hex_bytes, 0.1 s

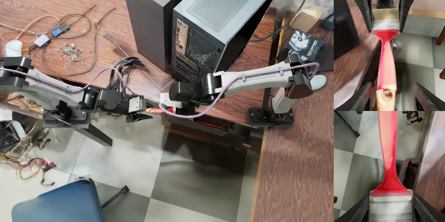R 34 826 269, -41 91 1, 2 0 100, 43. L -74 835 263, 91 41 -4, -3 -1 -100, 41. Camera 979, -1 95 30, 100 1 0

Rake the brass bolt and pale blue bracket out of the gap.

7FA8008018008008009578008008008008008008D9
